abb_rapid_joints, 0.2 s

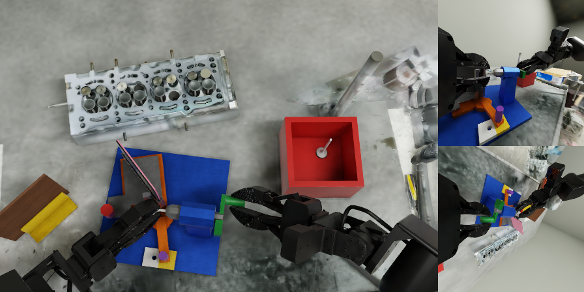R joints 8 -61 23 -149 -6 29 23, 329 -38 132, 43 75 -49, 86 -19 47, 19. L joints -103 90 -153 -134 -31 2 25, 328 129 129, 60 -77 -20, -26 5 -96, 22. Camera 156 16 993, 32 -3 -95, -9 -100 0
T_ROB_R: MoveAbsJ [8.3,-61.2,22.8,-148.7,-6.2,28.6,22.7], vmax, fine, tool0;
T_ROB_R: g_MoveTo 19.4;
T_ROB_L: MoveAbsJ [-103.2,89.7,-153.0,-134.4,-31.2,2.4,24.8], vmax, fine, tool0;
T_ROB_L: g_MoveTo 22.2;

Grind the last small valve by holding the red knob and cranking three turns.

T_ROB_R: g_MoveTo 0.0;
T_ROB_L: MoveAbsJ [-103.2,89.3,-152.9,-134.4,-30.9,2.2,24.8], vmax, fine, tool0;
T_ROB_L: g_MoveTo 0.0;
